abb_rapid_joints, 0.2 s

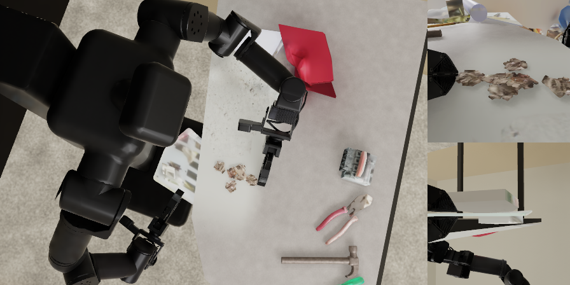R joints 12 -41 34 -68 111 -30 -72, 122 -135 -59, 20 98 -2, 0 2 100, 5. L joints -23 28 -30 -75 -79 -65 -7, 378 0 0, 10 -85 -52, -4 52 -85, 0. Camera 267 -174 1364, -7 18 -98, 94 35 0
T_ROB_R: MoveAbsJ [12.3,-41.0,33.9,-68.2,111.5,-29.6,-71.8], vmax, fine, tool0;
T_ROB_R: g_MoveTo 5.5;
T_ROB_L: MoveAbsJ [-23.2,27.5,-29.5,-75.0,-79.4,-64.8,-7.5], vmax, fine, tool0;
T_ROB_L: g_MoveTo 0.0;

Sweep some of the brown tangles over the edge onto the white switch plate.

T_ROB_R: g_MoveTo 0.0;
T_ROB_L: MoveAbsJ [-19.7,28.6,-28.8,-78.7,-78.5,-63.8,-8.9], vmax, fine, tool0;
